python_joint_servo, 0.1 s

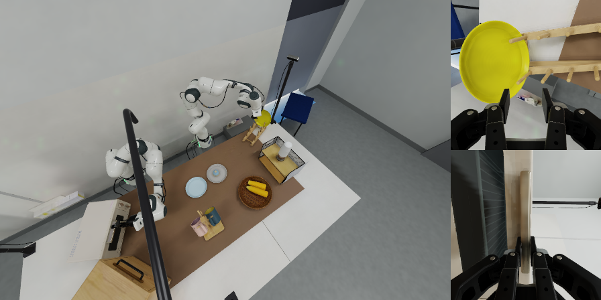R joints -98 -66 101 -120 -19 104 21, 469 -504 176, -29 -95 -7, -2 -6 100, 14. L joints 22 -15 26 -123 31 119 24, 268 862 283, -14 40 -91, 19 -89 -42, 42. Camera 972 78 1283, -46 28 -84, 54 84 -2
right.servo_j([-1.703, -1.146, 1.762, -2.094, -0.330, 1.814, 0.374])
right.gripper.move(0.014)
left.servo_j([0.379, -0.265, 0.446, -2.142, 0.537, 2.068, 0.420])
left.gripper.move(0.042)

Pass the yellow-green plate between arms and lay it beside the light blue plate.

right.servo_j([-1.675, -1.123, 1.756, -2.138, -0.307, 1.783, 0.374])
right.gripper.move(0.000)
left.servo_j([0.415, -0.168, 0.479, -2.042, 0.582, 2.111, 0.382])
